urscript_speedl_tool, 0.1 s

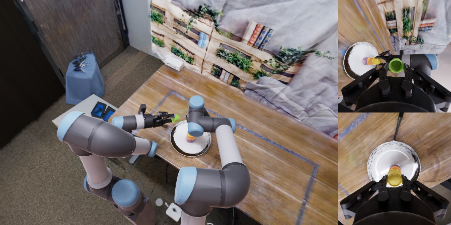R 136 1148 636, 0 100 0, 41 0 -91, 41. L 5 994 624, 92 26 28, 28 -96 -3, 46. Camera 1262, 0 83 55, 100 0 0

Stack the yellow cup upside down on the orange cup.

speedl(in_tool([0.000, -0.002, 0.003, 0.00, 0.00, 0.00]), a=5) # right
rq_move(55) # right
speedl(in_tool([0.000, 0.000, 0.000, 0.00, 0.00, 0.00]), a=5) # left
rq_move(143) # left
